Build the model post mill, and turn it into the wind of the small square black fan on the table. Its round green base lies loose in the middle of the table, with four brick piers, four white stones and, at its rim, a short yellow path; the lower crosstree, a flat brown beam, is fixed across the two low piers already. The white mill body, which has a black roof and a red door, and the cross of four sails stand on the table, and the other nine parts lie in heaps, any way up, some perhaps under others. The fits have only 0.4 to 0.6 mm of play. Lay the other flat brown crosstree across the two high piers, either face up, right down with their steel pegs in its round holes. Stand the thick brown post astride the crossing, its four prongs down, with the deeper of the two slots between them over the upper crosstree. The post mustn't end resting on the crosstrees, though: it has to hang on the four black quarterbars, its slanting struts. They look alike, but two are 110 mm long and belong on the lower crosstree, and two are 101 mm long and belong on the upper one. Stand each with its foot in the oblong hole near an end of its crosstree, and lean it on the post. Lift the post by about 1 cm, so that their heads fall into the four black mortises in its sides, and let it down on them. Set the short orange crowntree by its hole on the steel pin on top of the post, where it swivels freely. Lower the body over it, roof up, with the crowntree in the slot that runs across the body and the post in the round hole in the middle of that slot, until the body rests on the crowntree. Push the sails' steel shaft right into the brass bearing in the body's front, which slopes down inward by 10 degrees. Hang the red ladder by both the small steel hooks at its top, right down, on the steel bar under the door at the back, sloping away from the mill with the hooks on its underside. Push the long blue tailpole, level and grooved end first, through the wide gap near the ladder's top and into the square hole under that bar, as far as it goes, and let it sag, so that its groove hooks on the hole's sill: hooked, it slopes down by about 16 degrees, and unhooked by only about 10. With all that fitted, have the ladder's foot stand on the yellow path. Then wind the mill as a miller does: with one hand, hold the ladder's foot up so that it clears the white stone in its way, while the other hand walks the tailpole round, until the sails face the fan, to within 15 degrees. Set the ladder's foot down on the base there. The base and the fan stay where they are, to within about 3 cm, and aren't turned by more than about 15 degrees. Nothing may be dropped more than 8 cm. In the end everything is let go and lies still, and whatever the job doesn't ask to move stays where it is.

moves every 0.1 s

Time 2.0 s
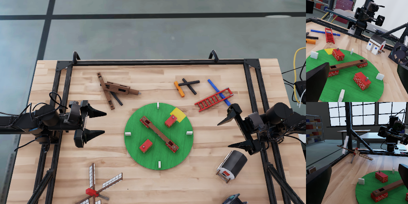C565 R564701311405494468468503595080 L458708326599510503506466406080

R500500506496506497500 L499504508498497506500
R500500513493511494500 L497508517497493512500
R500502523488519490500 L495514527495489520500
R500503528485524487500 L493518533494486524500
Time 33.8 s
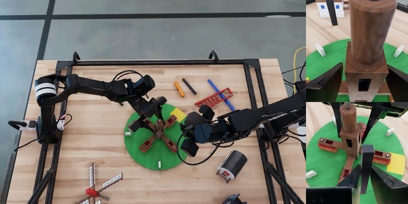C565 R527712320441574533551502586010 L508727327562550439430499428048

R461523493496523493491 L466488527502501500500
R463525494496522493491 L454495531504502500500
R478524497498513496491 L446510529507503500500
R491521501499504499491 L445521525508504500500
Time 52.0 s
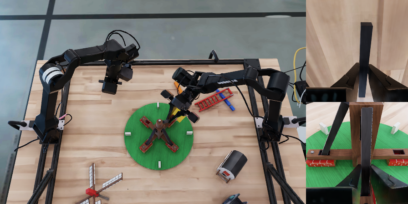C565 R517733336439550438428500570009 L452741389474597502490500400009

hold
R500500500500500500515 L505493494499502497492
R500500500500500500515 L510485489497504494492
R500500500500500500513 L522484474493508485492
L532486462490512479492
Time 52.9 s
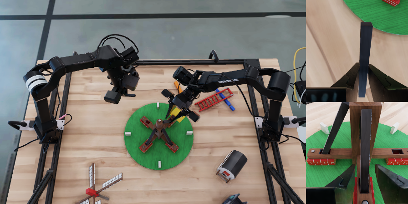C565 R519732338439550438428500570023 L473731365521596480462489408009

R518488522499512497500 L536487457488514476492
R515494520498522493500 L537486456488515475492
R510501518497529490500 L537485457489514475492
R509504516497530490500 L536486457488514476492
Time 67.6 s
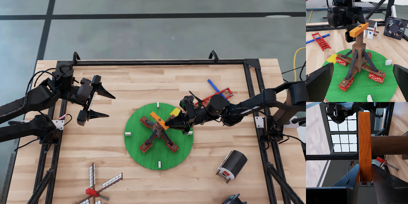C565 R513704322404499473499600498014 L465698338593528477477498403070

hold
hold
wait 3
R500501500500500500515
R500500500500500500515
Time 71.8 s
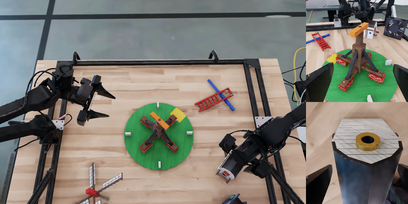C565 R581733292483597480576499435078 L465698338593528477477498403070

R497513498
R499508499
R499503499500500500460
R500501499500500500460
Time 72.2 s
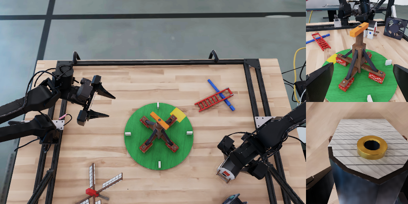C565 R580736292483597480576500434068 L465698338593528477477498403070

R500501500500500500460
R500501501500500500460
R500500500500500500460
R500497500
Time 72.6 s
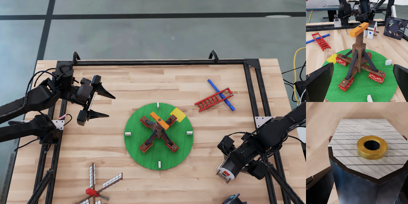C565 R580736292483597480575500434069 L465698338593528477477498403070

R500493500
R499481500
R499472500
R499480500
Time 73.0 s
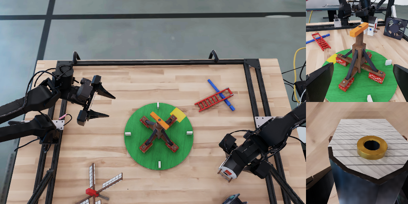C565 R580729292484597481575499434069 L465698338593528477477498403070

R500493500
hold
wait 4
R498494501500496500490
R497488502500492500490
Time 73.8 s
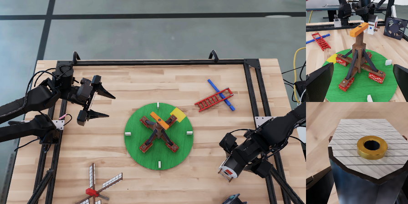C565 R580727292484597480577500437069 L465698338593528477477498403070

R493491507500482501490
R491498511501474500490
R489501512501470500490
R489501512500470501490
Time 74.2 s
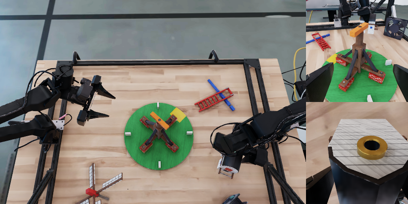C565 R576726296492597476594500467069 L465698338593528477477498403070

R490501512500470501490
R490501512500470500490
R490501512501470500490
R490501512500470500490
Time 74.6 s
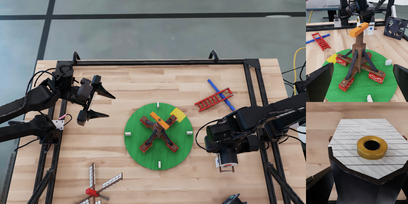C565 R572726300501597474600500503069 L465698338593528477477498403070

R489501512500470500490
R489501512500470500490
R490504512501471501490
R491506512501472501490
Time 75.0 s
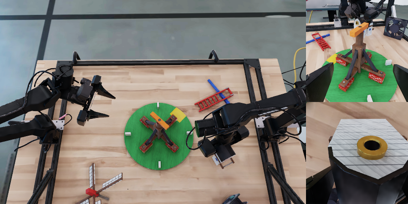C565 R567727305512597477588500548069 L465698338593528477477498403070

R494513507500483500490
R498518502500494500490
R501516500
R499511500
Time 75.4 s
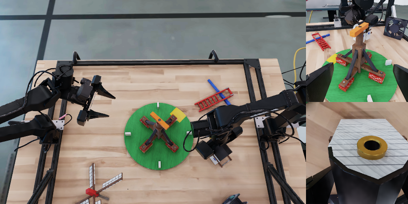C565 R566733306514597478583501556069 L465698338593528477477498403070

R499509500
R500510500
R500506500
R500502500
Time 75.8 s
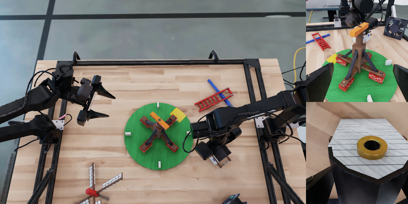C565 R566736306514597478583501556069 L465698338593528477477498403070

hold
hold
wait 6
R500500500500500500514
R500500500500500500511
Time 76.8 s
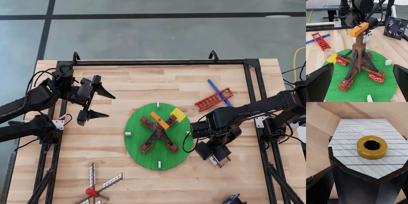C565 R566736306514597478583501556069 L465698338593528477477498403070

R501501500500500500510
hold
hold
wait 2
R499486503
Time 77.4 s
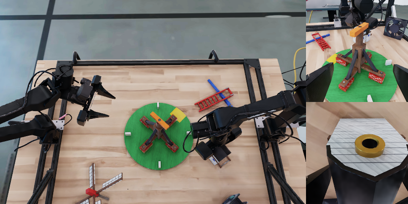C565 R566735307514597478583501556078 L465698338593528477477498403070

R496472506
R500466499511500507500
R506468491522501514500
R509477486527501518500
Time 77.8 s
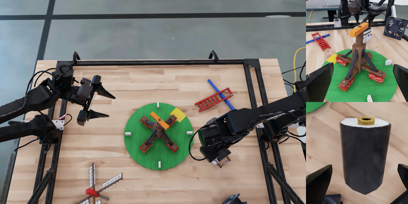C565 R567723305502600497583500556078 L465698338593528477477498403070

R510486486527501519500
R511496485527501519500
R510501485527501519500
R510509486528501519500
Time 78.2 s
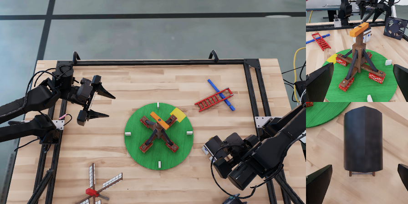C565 R572722298476591534582501557078 L465698338593528477477498403070

R511516485528500519500
R505518494518500512500
R498517503508500506500
R497510505
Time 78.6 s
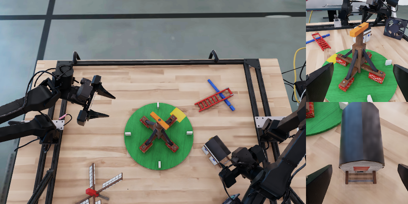C565 R573728297464577552582501557078 L465698338593528477477498403070

R499503501
hold
hold
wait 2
R494509507
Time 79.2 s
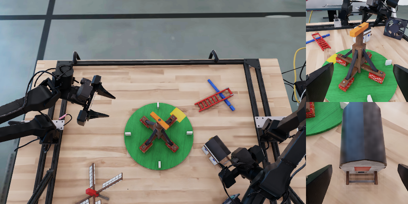C565 R573728297463577552582501557078 L465698338593528477477498403070

R488518514
R489520515
R492516511
R496511508
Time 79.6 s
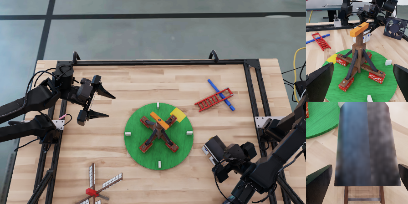C565 R569735302463577552582501557078 L465698338593528477477498403070

R497507505
R498503502500501500460
R499501501500501500460
R499500500500500500460
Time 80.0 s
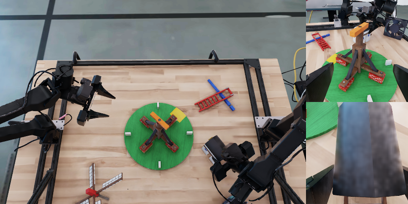C565 R568737303464577552583501556069 L465698338593528477477498403070

R500501500500500500460
R500501500501500500460
R501497500
R500492500
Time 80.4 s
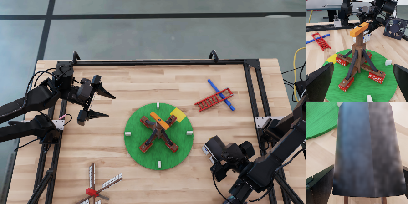C565 R569736303464577553583500556069 L465698338593528477477498403070

R500482500
R499473500
R499481500
R499493500
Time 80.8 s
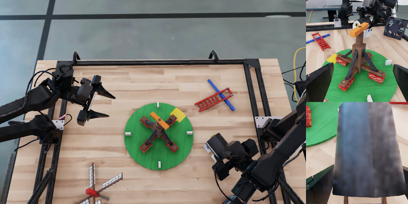C565 R569729303464577553583500556069 L465698338593528477477498403070

hold
hold
hold
hold
R497487502500497500490
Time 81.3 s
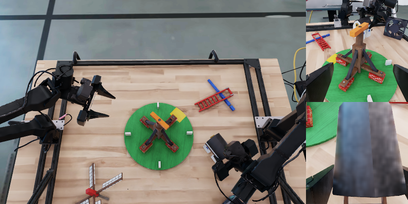C565 R568729303464577553583500556069 L465698338593528477477498403070

R493473503500494500490
R483457508500486500490
R475448511500479501490
R472445514501475500490
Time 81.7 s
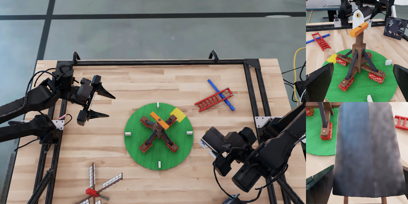C565 R561711306454577544568499573069 L465698338593528477477498403070

R471447513501474501490
R470452514501473500490
R469454514501473501490
R466458515501471501490
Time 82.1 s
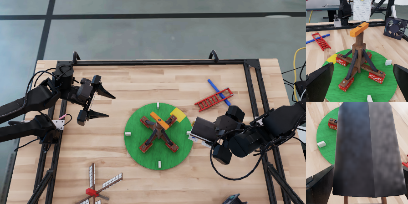C565 R549693312441577524537499593069 L465698338593528477477498403070

R464460516500469501490
R463467516500467500490
R463473516501466501490
R463482516501466501490
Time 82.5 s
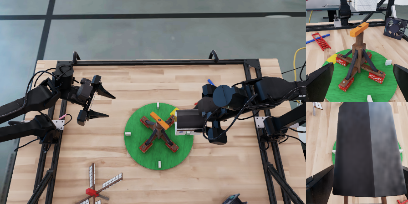C565 R534681318437578495492500600069 L465698338593528477477498403070

R463487516500467501490
R464496516500466501490
R464502516500466501490
R464512516500467501490
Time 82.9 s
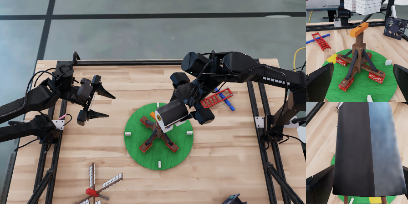C565 R519681326446577467448501586069 L465698338593528477477498403070

R465517516500467501490
R477517511500479501490
R490514505500490501490
R497507500
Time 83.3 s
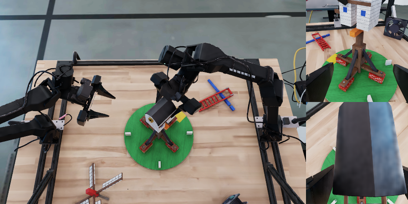C565 R512687330456577454429501571069 L465698338593528477477498403070

hold
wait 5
R500498500
R500498501500500501490
R500502501
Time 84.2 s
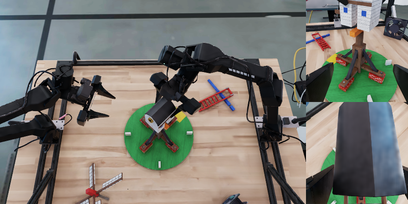C565 R511688330456577453428501570069 L465698338593528477477498403070

R500505501
R500505500
R500503500
R499501500
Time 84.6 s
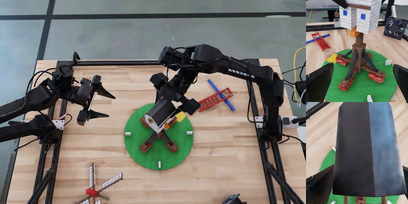C565 R511689330456577453428501570069 L465698338593528477477498403070

R499501500
R500502500
R501503499
R501503499
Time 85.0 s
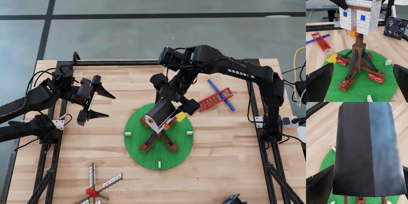C565 R511690330456577453428501570069 L465698338593528477477498403070

R500502500
R500504500
R500507500
R500508500
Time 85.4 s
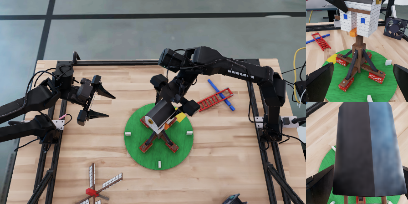C565 R511692330456577453428501570069 L465698338593528477477498403070

R500506500
R500505500
R500505500
R500503500
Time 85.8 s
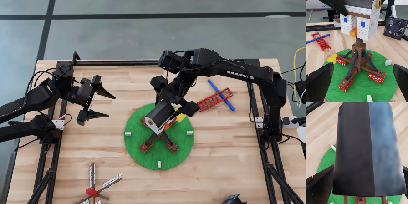C565 R511694330456576453428501570069 L465698338593528477477498403070

hold
hold
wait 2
R500506500
R500512500
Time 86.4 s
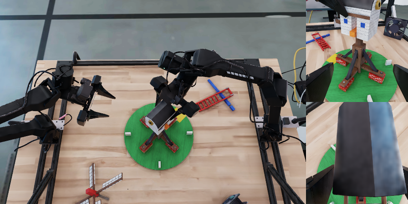C565 R511694330456576453428501570069 L465698338593528477477498403070

R500515500
R500514500
R500514500
R499514500
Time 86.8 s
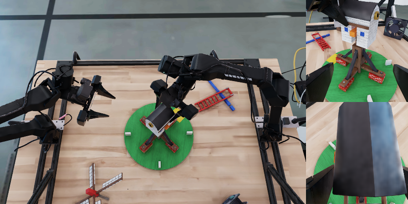C565 R511701330456577453428501570069 L465698338593528477477498403070

R499511500
R500507500
R500502500
hold
